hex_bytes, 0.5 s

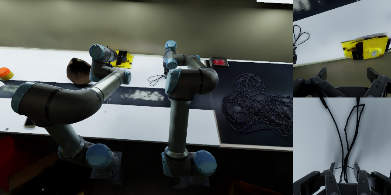R 178 1045 906, 0 100 0, 7 0 -100, 44. L -174 810 857, 22 73 65, -95 0 32, 88. Camera 1067, 2 84 55, 100 -2 0

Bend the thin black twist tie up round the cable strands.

7F88047D3806804800AD2800800800800800800000
